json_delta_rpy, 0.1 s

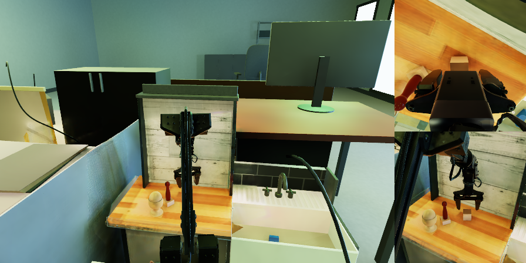R 412 109 149, 1 0 -100, 51 -86 0, 55. Camera -296 -75 605, 92 19 -34, 20 -98 0

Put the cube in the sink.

{"arm": {"position": {"x": -1.5, "y": 0.0, "z": -5.9}, "rotation": {"roll": 0.0, "pitch": 0.2, "yaw": 0.0}, "grip": 1.00}}
